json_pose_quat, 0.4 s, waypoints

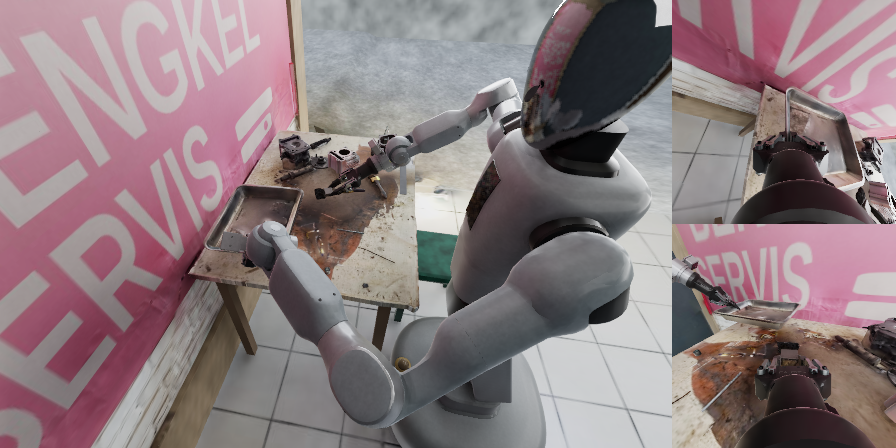R 499 -380 72, 80 36 -48, 41 -91 0, 40. L 687 -18 88, 53 -46 -71, 5 -82 57, 12. Camera 304 545 803, 13 -71 -69, -98 -19 0
{"right": {"position": [0.499, -0.380, 0.072], "rotation": [0.106, -0.842, -0.179, -0.497], "gripper": 0.040}, "left": {"position": [0.687, -0.018, 0.088], "rotation": [0.280, 0.920, 0.104, 0.254], "gripper": 0.012}}

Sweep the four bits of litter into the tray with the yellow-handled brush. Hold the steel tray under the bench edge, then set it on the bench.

{"right": {"position": [0.498, -0.380, 0.072], "rotation": [0.109, -0.842, -0.180, -0.497], "gripper": 0.000}, "left": {"position": [0.667, 0.004, 0.088], "rotation": [0.280, 0.919, 0.104, 0.256], "gripper": 0.000}}
